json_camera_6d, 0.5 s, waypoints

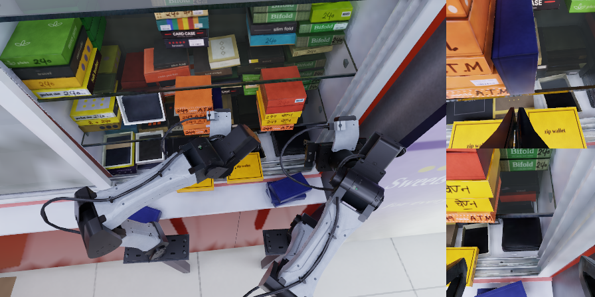R 270 -17 680, -6 -47 88, 100 -9 2, 98. L -12 -36 743, -4 -40 92, 100 -5 2, 5. Camera 896, -1 -50 -87
{"right": {"position": [0.270, -0.017, 0.680], "rotation": [-0.070, -0.878, -0.474, 0.996, -0.089, 0.019], "gripper": 0.098}, "left": {"position": [-0.012, -0.036, 0.743], "rotation": [-0.035, -0.915, -0.401, 0.999, -0.047, 0.020], "gripper": 0.005}}

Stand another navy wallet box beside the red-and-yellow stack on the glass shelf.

{"right": {"position": [0.270, -0.017, 0.680], "rotation": [-0.070, -0.878, -0.474, 0.996, -0.090, 0.019], "gripper": 0.098}, "left": {"position": [-0.086, 0.022, 0.743], "rotation": [-0.258, -0.949, -0.183, 0.966, -0.255, -0.038], "gripper": 0.045}}
